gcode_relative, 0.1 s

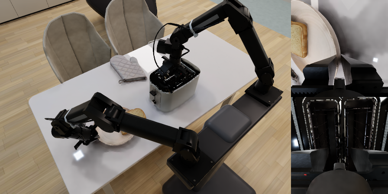R 362 -55 160, 0 -1 -100, -100 7 0, 45. L 395 427 24, -4 -51 -86, 6 86 -51, 8. Camera -118 551 911, 48 -41 -77, -65 -76 -1

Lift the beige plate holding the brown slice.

T1 G91 G1 X-0.3 Y0.3 Z0.8 A0.0 B0.0 C0.0 S46.0
T2 G91 G1 X0.0 Y0.0 Z0.0 A0.0 B0.0 C0.0 S0.4
